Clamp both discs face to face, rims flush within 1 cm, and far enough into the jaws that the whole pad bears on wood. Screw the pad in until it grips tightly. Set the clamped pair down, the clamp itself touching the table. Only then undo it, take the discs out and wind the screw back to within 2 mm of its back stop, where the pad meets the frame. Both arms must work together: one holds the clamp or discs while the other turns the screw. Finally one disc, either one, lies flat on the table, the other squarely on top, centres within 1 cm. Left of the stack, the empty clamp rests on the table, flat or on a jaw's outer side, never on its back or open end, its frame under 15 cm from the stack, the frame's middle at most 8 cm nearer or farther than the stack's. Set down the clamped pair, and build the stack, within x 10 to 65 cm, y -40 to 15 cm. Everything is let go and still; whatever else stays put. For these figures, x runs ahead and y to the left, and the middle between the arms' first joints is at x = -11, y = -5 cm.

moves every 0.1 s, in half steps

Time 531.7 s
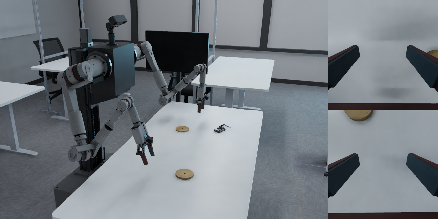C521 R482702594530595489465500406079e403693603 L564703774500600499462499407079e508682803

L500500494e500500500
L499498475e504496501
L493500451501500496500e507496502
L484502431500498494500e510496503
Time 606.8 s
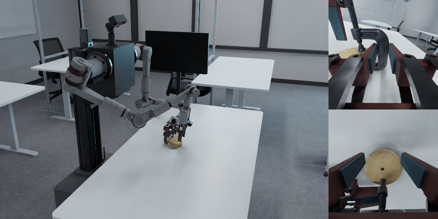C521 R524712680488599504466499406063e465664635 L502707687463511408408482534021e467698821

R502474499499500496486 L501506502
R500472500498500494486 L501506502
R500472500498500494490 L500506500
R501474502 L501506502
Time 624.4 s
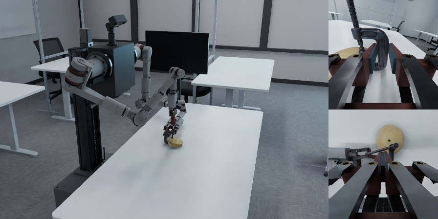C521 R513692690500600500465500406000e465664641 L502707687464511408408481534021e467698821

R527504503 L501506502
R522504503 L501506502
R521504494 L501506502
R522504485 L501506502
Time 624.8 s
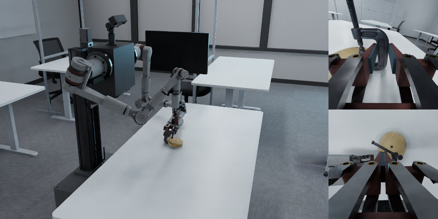C521 R518693690500600500465500406000e467662641 L502707687464511408408481534021e467698821

R521504482 L500504500
R519504482 L500506500
R511504479 L499506503
R506502475 L499504503
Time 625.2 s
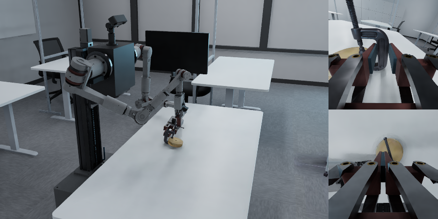C521 R521694686500600499465499406000e468662638 L502707687464511408408481534021e467698821

R503502473 L501506502
R504504475 L501506502
R502502487 L501506502
R496500489 L501506502
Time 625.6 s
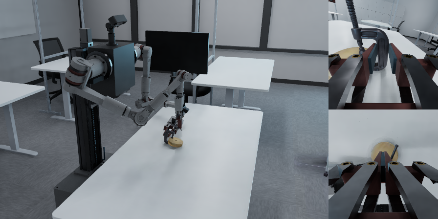C521 R522694682501600499465500406000e467662635 L502707687463511408408482534021e467698821

R491498486 L500504500
R488500485 L500504500
R490500484 L501506502
R491500486 L501506502
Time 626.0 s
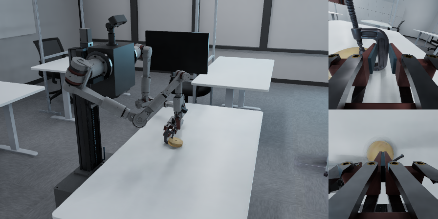C521 R520694679501600499465499406000e466663633 L502707687463511408408482534021e467698821

R492500490 L499506503
R495500493 L501506502
R494498496 L501506502
R490498497 L499506503
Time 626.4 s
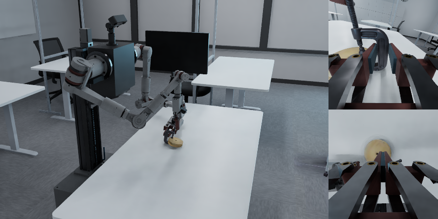C521 R519693677501600499465499406000e465664632 L502707687463511408408482534021e467698821

R490500497 L500506500
R493500498 L501506502
R493498498 L501506502
R494498500 L501506502
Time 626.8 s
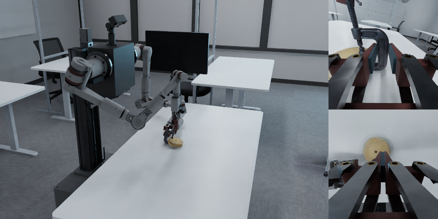C521 R517693677501600499465499406000e465665632 L502707687463511408408482534021e467698821

R494500500 L501506502
R496500499 L501506502
R495500498 L501504502
R496500499 L501504502
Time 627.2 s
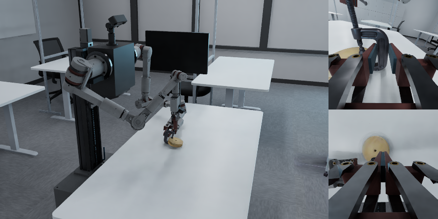C521 R516693677501600499465499406000e464666631 L502707687463511408408482534021e467698821

R496500499 L501506502
R496498499 L500506500
R496498499 L500506500
R496500499 L501506502
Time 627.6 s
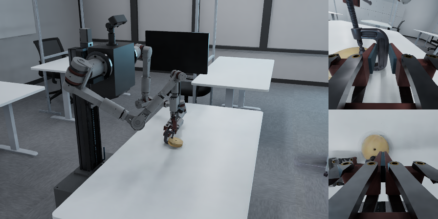C521 R515693677501600499465499406000e464666631 L502707687463511408408482534021e467698821

R496500499 L501506502
R495500498 L501506502
R496500499 L501504502
R496500499e497504510 L501504502
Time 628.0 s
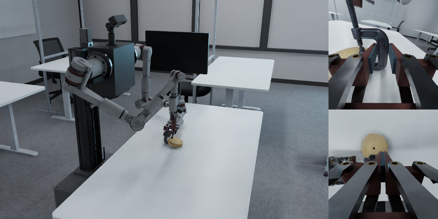C521 R514693676501600499465499406000e463666631 L502707687463511408408482534021e467698821

L501506502
L501506502
L501506502
L501506502
L501506502
L500504500
L501504502
L501506502
L500506500
L499506503
L499506503
L501506502
L501506502
R490496508 L501506502
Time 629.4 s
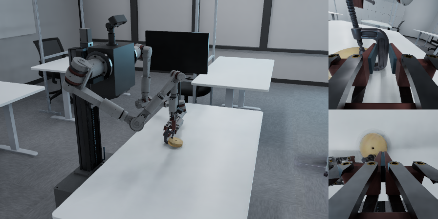C521 R513693676500600499465499406000e463667632 L502707687463511408408482534021e467698821

R482494515 L501504502
R478496516 L500506500
R479496514 L500506500
R488498519 L501506502
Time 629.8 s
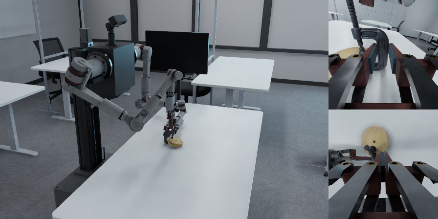C521 R509692679501600499465499406000e462668635 L502707687463511408408482534021e467698821

R494498525 L501506502
R496498529 L501506502
R497498527 L501506502
R504500524 L501504502
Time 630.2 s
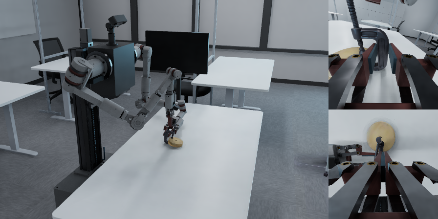C521 R508691685501600499465499406000e462668638 L502707687463511408408482534021e467698821

R513500523 L501506502
R515500522 L501506502
R514502521e514484503 L501506502
R519502512e515484499 L500506500
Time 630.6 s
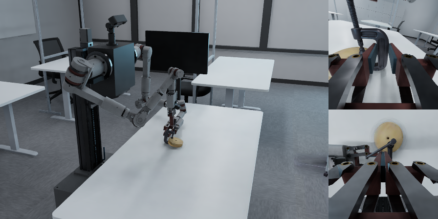C521 R511692689500600499465500406000e464665641 L502707687463511408408481534021e467698821

R527504503 L500504500
R527504505 L499506503
R523504504 L499506503
R520504497 L501506502
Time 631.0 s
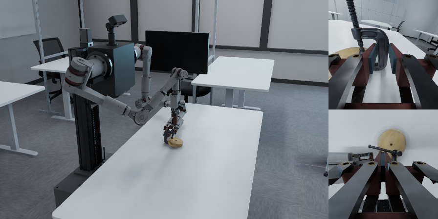C521 R516693690500600499465500406000e466663641 L502707687464511408408481534021e467698821

R523504487 L501506502
R524506483 L501506502
R520504484 L501506502
R512504481 L500504500
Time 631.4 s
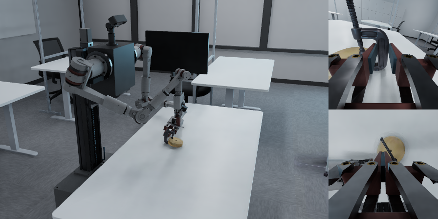C521 R521694688500600499466500406000e467662639 L502707687464511408408481534021e467698821

R508504474 L501506502
R506502470 L499506503
R506502475 L498504501
R496502476 L501506502
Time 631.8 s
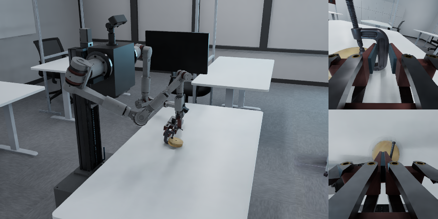C521 R522694682501600499465500406000e467662636 L502707687464511408408482534021e467698821

R487500475 L501506502
R487500475 L501506502
R488500479 L501506502
R482498485 L501506502
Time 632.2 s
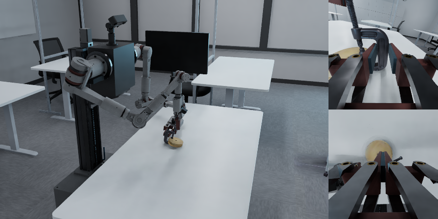C521 R520694678501600499465499406000e466664632 L502707687463511408408482534021e467698821

R476496492 L501506502
R475496494 L501504502
R476498494 L501504502
R477498502 L500506500
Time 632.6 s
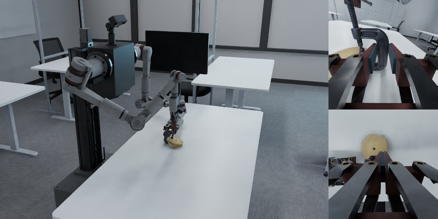C521 R514693676501600499465499406000e463666631 L502707687463511408408482534021e467698821

R479496512 L501506502
R478496515 L501506502
R479496514 L500506500
R486496520 L501506502
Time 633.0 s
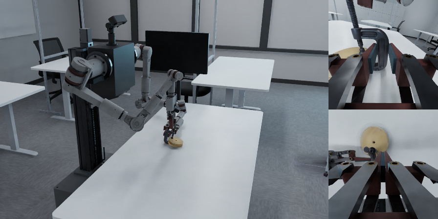C521 R510692678501600499465499406000e462668632 L502707687463511408408482534021e467698821

R492498524 L501506502
R493498528 L501504502
R494496525 L501506502
R502498523 L501506502
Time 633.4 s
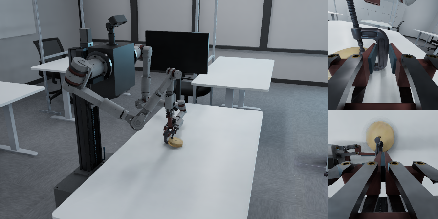C521 R508691683501600499465499406000e463668636 L502707687463511408408482534021e467698821

R511502524 L500504500
R513502525 L500506500
R512500521 L501506502
R518502515 L501506502
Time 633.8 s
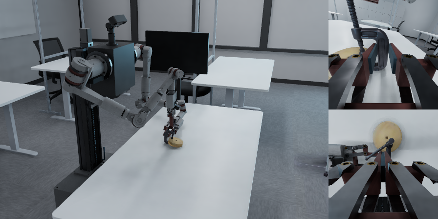C521 R511692689500600499465500406000e464666640 L502707687463511408408481534021e467698821

R525504510 L499506503
R526504508 L499506503
R524502506 L500506500
R522504496 L501506502
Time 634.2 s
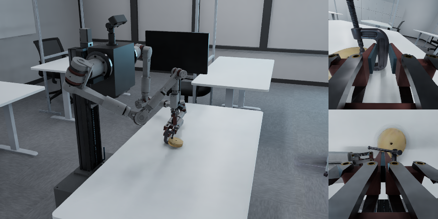C521 R516693691500600500465500406000e466663641 L502707687464511408408481534021e467698821

R523506487 L501504502
R522506485 L500504500
R521504488 L499506503
R515502482 L501506502
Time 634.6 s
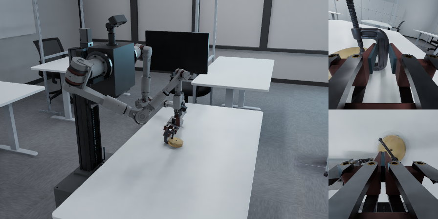C521 R520694688500600499466500406000e467662640 L502707687464511408408481534021e467698821

R508504474 L500506500
R507504472 L501506502
R508502476 L501506502
R500502477 L499506503
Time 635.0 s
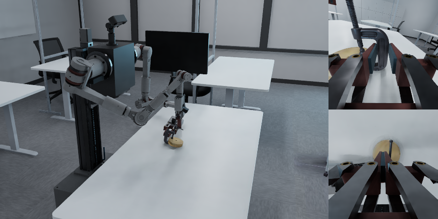C521 R522695684500600499465500406000e467662636 L502707687464511408408481534021e467698821

R489500474 L501504502
R486500473 L500504500
R489500476 L501506502
R484498485 L501506502
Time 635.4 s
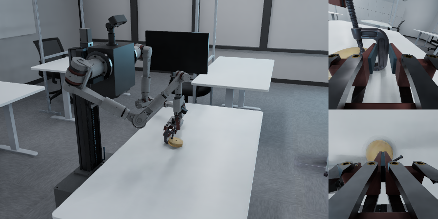C521 R519694678501600499465499406000e466664632 L502707687463511408408482534021e467698821

R477498489 L500506500
R475498490 L501506502
R478498491 L501504502
R477496502 L501506502
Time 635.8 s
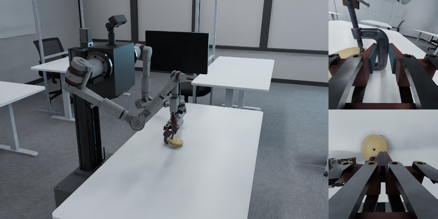C521 R514694676501600499465499406000e463666631 L502707687463511408408482534021e467698821

R476496511 L501506502
R477496513 L501504502
R479496512 L501506502
R485496518 L501506502
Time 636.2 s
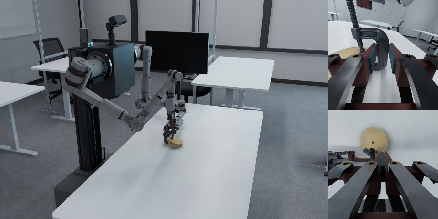C521 R510693678501600499465499406000e462668633 L502707687463511408408482534021e467698821

R490498525 L500504500
R491498527 L501506502
R492496524 L499506503
R502498523 L500504500
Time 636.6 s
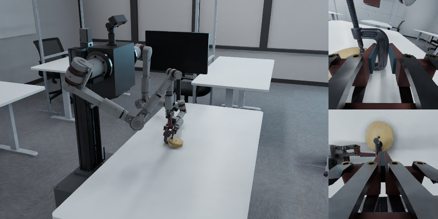C521 R508692684500600499465499406000e462668636 L502707687463511408408482534021e467698821

R509502524 L501506502
R511502526 L501506502
R511500524 L501506502
R516500515 L501506502
